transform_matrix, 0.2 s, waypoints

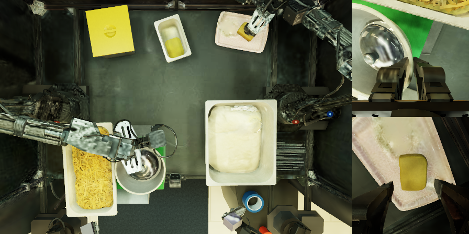R 332 -302 83, 5 10 -99, 81 -59 -2, 62. L -133 138 214, -19 -4 -98, 94 29 -19, 8. Camera 0 -1 871, -5 0 -100, 0 -100 0
right matrix: 0.584 0.811 0.047 0.332 0.805 -0.585 0.098 -0.302 0.107 -0.020 -0.994 0.083; gripper: 0.062
left matrix: -0.287 0.939 -0.191 -0.133 0.958 0.285 -0.038 0.138 0.019 -0.194 -0.981 0.214; gripper: 0.008

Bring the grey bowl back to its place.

right gripper: 0.063
left matrix: -0.291 0.936 -0.200 -0.134 0.957 0.287 -0.050 0.136 0.010 -0.206 -0.978 0.247; gripper: 0.000
